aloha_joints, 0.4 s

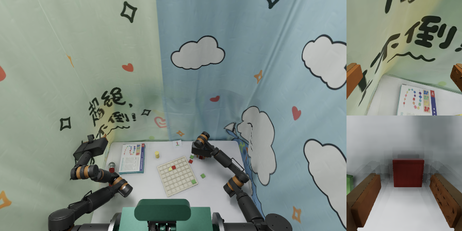R joints 150 -94 40 67 43 -110 -114, 510 -213 21, 1 0 -100, -26 -97 0, 40. L joints -129 -110 123 -152 44 130 -8, 468 399 351, 91 5 -41, 16 -96 22, 72. Camera -71 -40 1174, 64 2 -76, 0 -100 -2
[-2.251, -1.914, 2.140, -2.648, 0.775, 2.263, -0.144, 1.00, 2.623, -1.645, 0.702, 1.171, 0.746, -1.921, -1.989, 0.55]

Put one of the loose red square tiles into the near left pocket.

[-2.251, -1.914, 2.140, -2.648, 0.775, 2.263, -0.144, 1.00, 2.609, -1.660, 0.725, 1.163, 0.712, -1.927, -2.005, 0.25]
